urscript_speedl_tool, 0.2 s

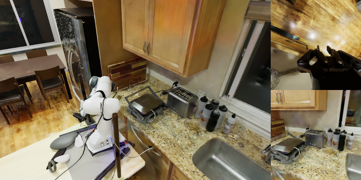R -601 1278 1251, -26 96 -10, -86 -18 47, 36. Camera 1060, 0 55 84, 100 0 0

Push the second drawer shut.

speedl(in_tool([-0.001, 0.002, 0.003, 0.00, 0.00, 0.00]), a=5)
rq_move(145)
